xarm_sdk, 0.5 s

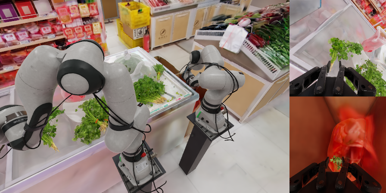R 437 -591 -326, 16 23 -96, 21 -96 -20, 50. L 336 744 198, 51 -11 -85, 50 -77 40, 34. Camera -370 440 941, 60 -36 -71, -52 -85 0
right.set_servo_cartesian([436.9, -590.6, -325.6, -168.4, -11.6, 10.0])
right.set_gripper_position(472)
left.set_servo_cartesian([335.8, 744.1, 198.0, 155.1, -19.9, 42.0])
left.set_gripper_position(326)

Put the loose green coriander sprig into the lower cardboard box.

right.set_servo_cartesian([439.3, -593.1, -364.3, -168.8, -11.7, 10.0])
left.set_servo_cartesian([335.9, 744.1, 197.9, 155.2, -19.9, 42.0])
left.set_gripper_position(331)
